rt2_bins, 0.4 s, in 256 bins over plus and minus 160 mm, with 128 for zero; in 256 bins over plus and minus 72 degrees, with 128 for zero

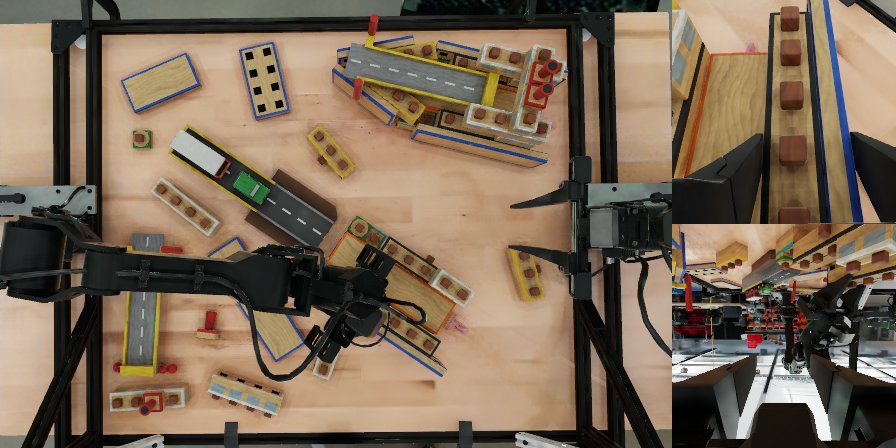R 4 -248 209, 2 95 -33, -100 2 -1, 48. L -134 -61 91, -40 -59 -70, -83 55 1, 47. Camera -3 -2 851, 2 0 -100, -1 -100 0

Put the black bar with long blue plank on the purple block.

0 128 128 128 128 128 128 101 128 128 124 128 128 128 243
